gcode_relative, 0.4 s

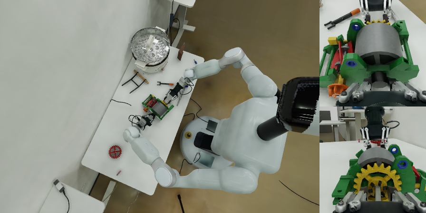R 478 -108 48, 34 90 -26, 93 -36 -2, 35. L 527 15 51, -22 -67 -71, -93 37 -7, 28. Camera 390 213 1336, 9 -21 -97, -93 -37 0

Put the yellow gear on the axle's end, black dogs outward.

T1 G91 G1 X0.1 Y0.3 Z0.5 A-0.1 B0.1 C0.1 S47.0
T2 G91 G1 X0.0 Y0.0 Z0.0 A0.0 B0.0 C0.0 S0.0
